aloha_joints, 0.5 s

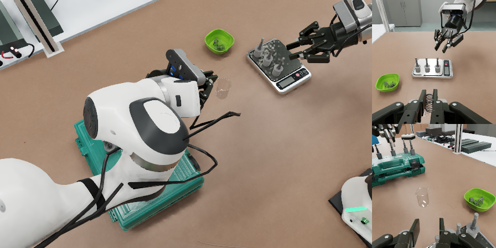R joints -112 29 78 -146 46 133 -132, 451 -560 152, 43 78 -46, 88 -48 0, 35. L joints -29 55 -48 -81 -48 179 96, 460 -260 234, 4 -88 -46, -100 -5 0, 14. Camera 152 15 810, 36 -24 -90, -53 -85 1
[-0.513, 0.959, -0.835, -1.418, -0.837, 3.130, 1.668, 0.16, -1.948, 0.504, 1.356, -2.540, 0.803, 2.326, -2.305, 0.39]

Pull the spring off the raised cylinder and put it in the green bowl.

[-0.724, 1.045, -0.655, -1.180, -0.763, 3.053, 1.511, 0.00, -1.897, 0.471, 1.433, -2.519, 0.758, 2.240, -2.257, 0.39]
